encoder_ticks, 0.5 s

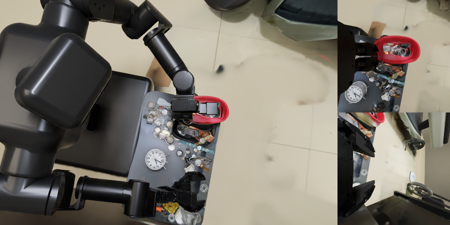R joints 9 -8 2 -101 -5 32 6, 484 -225 179, 80 13 -58, 16 -99 -1, 82. L joints -23 26 -50 -89 105 34 74, 348 88 131, 12 2 -99, 17 -99 0, 4. Camera 295 -72 1277, -3 13 -99, 98 19 -1
2150,1952,2071,898,1991,2408,2117,82,1790,2339,1477,1035,3244,2435,2894,4

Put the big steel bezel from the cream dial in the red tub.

2150,1952,2071,898,1991,2408,2117,82,1713,2360,1463,1117,3237,2461,2820,0
